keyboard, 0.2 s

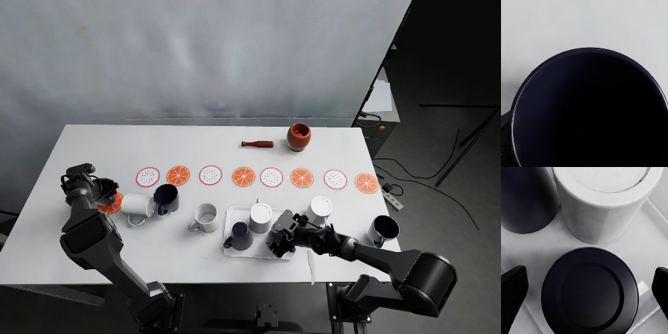R 102 875 304, -45 81 37, 65 1 76, 100. L -550 866 455, -18 87 45, 93 1 36, 83. Camera 952, 0 84 55, 100 0 0

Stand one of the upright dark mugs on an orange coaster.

L> f1 x41
